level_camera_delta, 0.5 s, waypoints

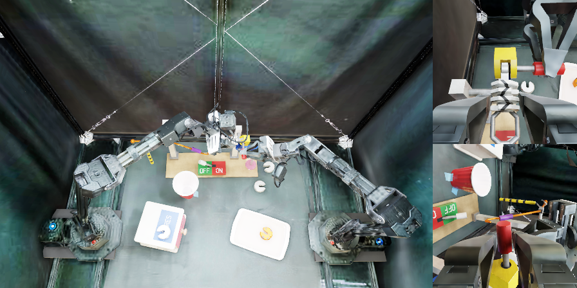R 113 954 439, -90 43 -1, -43 -90 0, 15. L 76 962 492, 75 66 2, 0 2 -100, 29. Camera 1242, 2 89 45, 100 -2 0

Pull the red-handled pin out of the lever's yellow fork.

R500499471500500500485 L500501498500500500487
